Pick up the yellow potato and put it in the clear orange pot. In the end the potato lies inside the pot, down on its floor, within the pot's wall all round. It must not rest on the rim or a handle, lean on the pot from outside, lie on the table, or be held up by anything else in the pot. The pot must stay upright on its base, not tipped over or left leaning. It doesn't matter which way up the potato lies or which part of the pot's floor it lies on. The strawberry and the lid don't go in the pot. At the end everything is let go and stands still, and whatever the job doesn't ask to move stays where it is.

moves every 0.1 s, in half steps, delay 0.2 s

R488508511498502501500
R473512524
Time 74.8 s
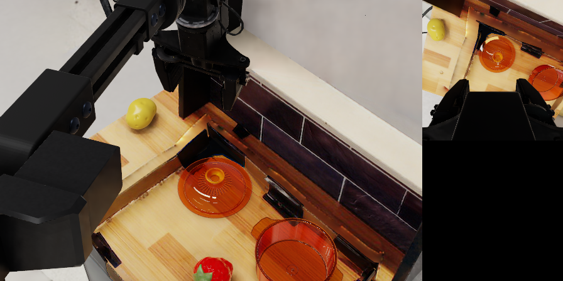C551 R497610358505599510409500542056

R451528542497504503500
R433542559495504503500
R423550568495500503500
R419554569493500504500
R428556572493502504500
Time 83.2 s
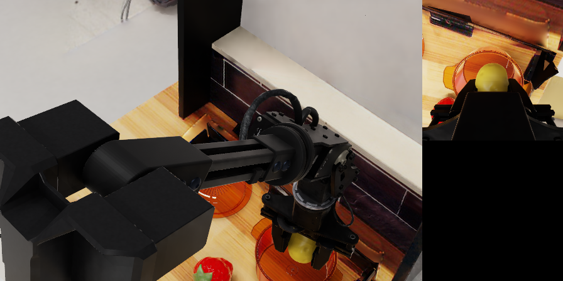C551 R523643330502600501414501552033

R496520501
R494514502
R496512501
R494514500
R494516500
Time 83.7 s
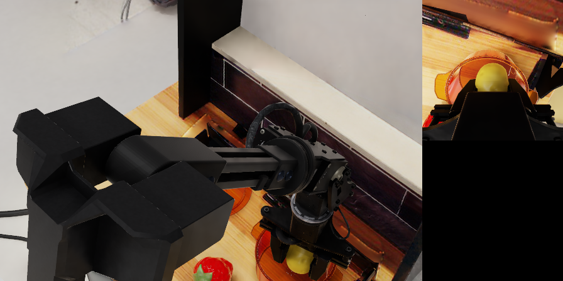C551 R524647330502600501414501552033

R496516501
R496510501
R496504501
R494500502
R494500502
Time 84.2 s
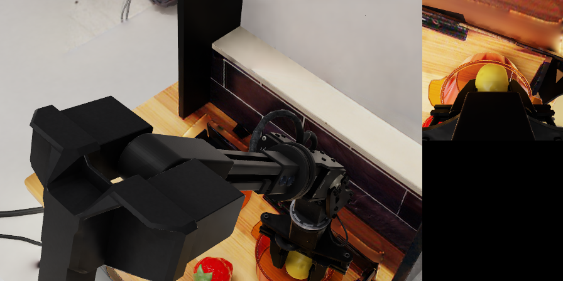C551 R524650330501600501414501552033

R496500501
R497498503
R496500501
hold
hold
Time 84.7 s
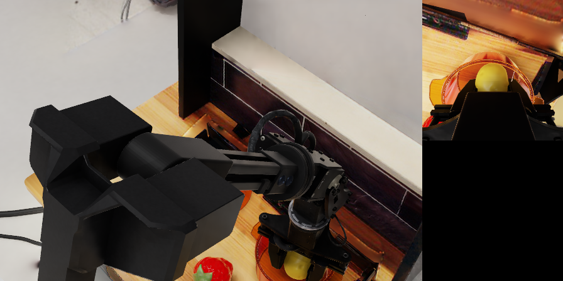C551 R523650329501600500414501551033

hold
hold
R501498502500500500514
R500500500500500500509
hold
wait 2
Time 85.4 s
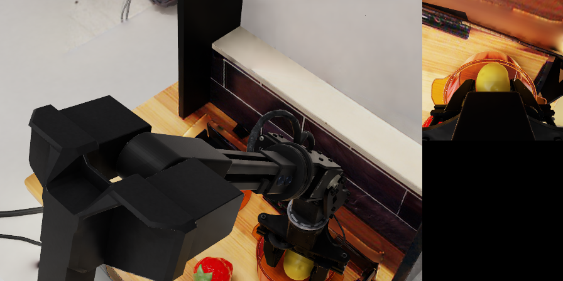C551 R523650330501600500414501551042

hold
R505480503
R510462508
R509434504
R508408506
R507422504503500497513
R507446504503500497513
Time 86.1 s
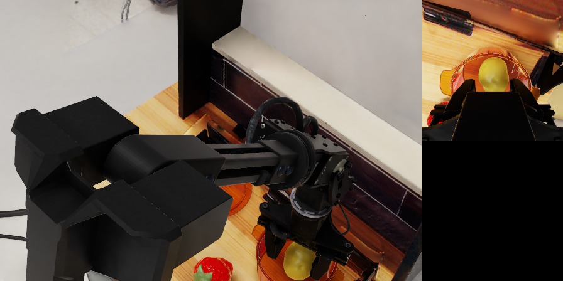C551 R523641330499600498414500551042

R502472501502502499508
R502486499
R504490499
R504492499
R502492499
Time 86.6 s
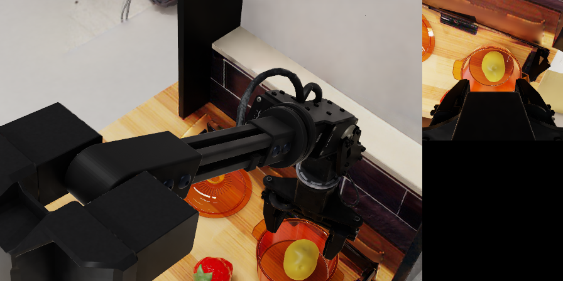C551 R523635330500600500414500551054

R500492500
R502494499
hold
hold
hold
hold
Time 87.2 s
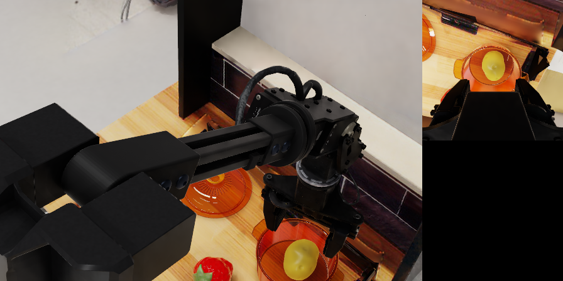C551 R523634330500600500414500551054

hold
hold
hold
hold
hold
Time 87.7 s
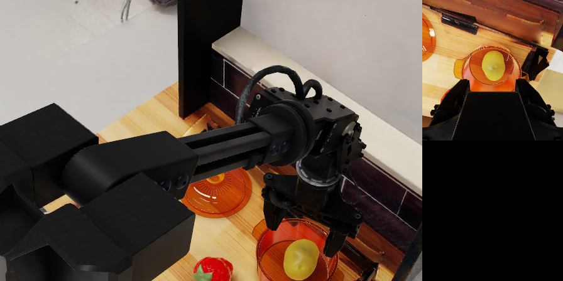C551 R523634331500600500414500551054

hold
hold
hold
hold
hold
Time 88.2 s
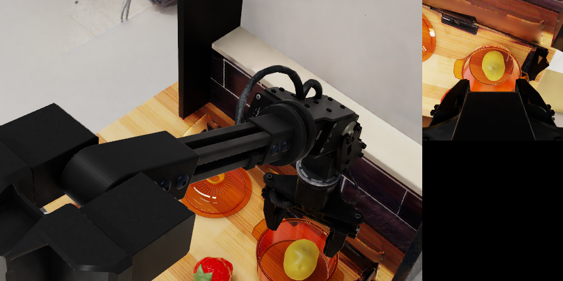C551 R523634331500600500414500551054

done
